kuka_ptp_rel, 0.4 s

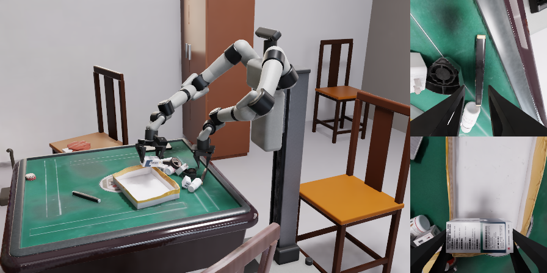R joints -45 17 -52 -78 -24 23 -63, 554 13 101, 16 28 -95, 94 26 23, 74. L joints -54 39 -88 -117 -22 47 -59, 322 52 57, 1 0 -100, -89 46 -1, 33. Camera 890 1712 840, -31 -89 -34, -94 33 0

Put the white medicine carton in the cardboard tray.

R: PTP_REL {A1 1.34, A2 -5.45, A3 1.91, A4 5.76, A5 -1.95, A6 -0.64, A7 1.76}
R: GRIP(68.8)
L: GRIP(32.2)
